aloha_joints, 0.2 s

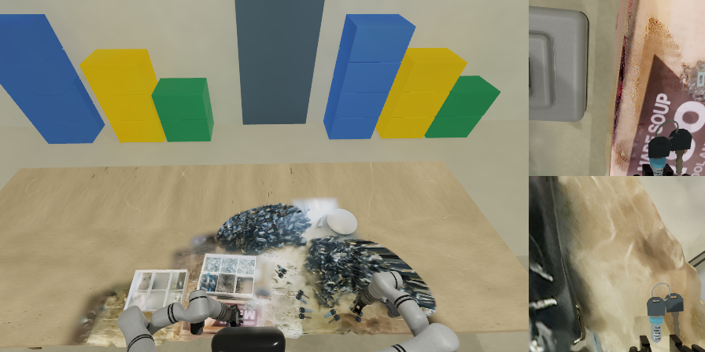R joints 18 46 -120 -85 -85 -69 -50, 268 -437 44, 4 5 -100, -84 54 -1, 25. L joints -39 -92 125 118 122 84 10, 236 54 33, 6 -35 -93, 100 9 3, 13. Camera -42 -28 1208, 68 -3 -73, -3 -100 1
[-0.681, -1.614, 2.180, 2.056, 2.126, 1.461, 0.174, 0.21, 0.309, 0.806, -2.096, -1.481, -1.481, -1.203, -0.879, 0.40]

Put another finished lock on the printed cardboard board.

[-0.675, -1.611, 2.184, 2.065, 2.137, 1.458, 0.173, 0.00, 0.303, 0.835, -2.113, -1.472, -1.504, -1.181, -0.880, 0.40]
